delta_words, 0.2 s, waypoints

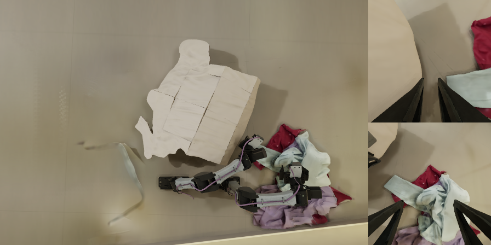R 617 1295 -199, 19 76 63, 96 -28 5, 90. L 424 1441 -46, 27 76 60, 81 16 -57, 25. Camera 1573, 2 100 4, 100 -2 0

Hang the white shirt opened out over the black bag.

R right 0 tipaway 0 L right 20 up 29 near 9 cw 3 tipright 3 open 15
